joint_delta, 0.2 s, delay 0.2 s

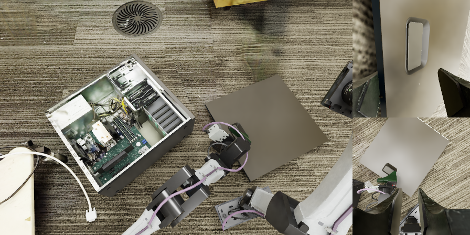R joints -48 78 118 -86 0 0, 174 -432 492, 46 -51 -73, -74 -67 0, 25. L joints -70 150 96 16 -22 -82, 248 -340 44, 61 -55 -57, 10 -66 74, 80. Camera 60 1 966, 37 -13 -92, -32 -95 0

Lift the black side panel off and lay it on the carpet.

R500500500500500500499 L503451466432501510501
